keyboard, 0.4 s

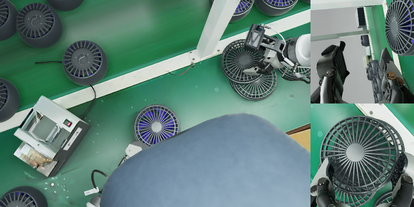R 280 962 299, -58 80 15, 39 11 92, 96. L -35 859 27, 52 18 84, -9 98 -15, 51. Camera 1024, 0 99 17, 100 0 0

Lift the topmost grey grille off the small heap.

R> r9 w2 z15 L> x1
